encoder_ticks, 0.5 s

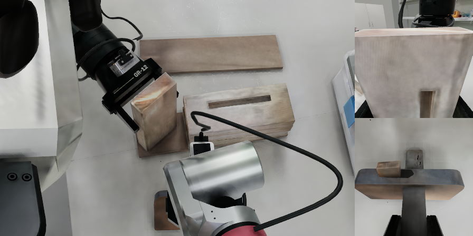R joints -91 -61 97 -126 117 -64 104, 238 -141 98, 0 1 -100, 99 -15 0, 29. L joints 6 43 -37 -109 -14 -29 68, 185 59 127, 53 -84 -11, -84 -54 -1, 85. Camera 161 -311 988, 7 37 -93, 98 -19 0
1010,1359,3157,617,3374,1318,3235,29,2120,2536,1624,813,1890,1722,2823,85

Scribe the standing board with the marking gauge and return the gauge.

973,1321,3129,571,3316,1292,3228,13,2149,2580,1634,709,1897,1783,2811,86
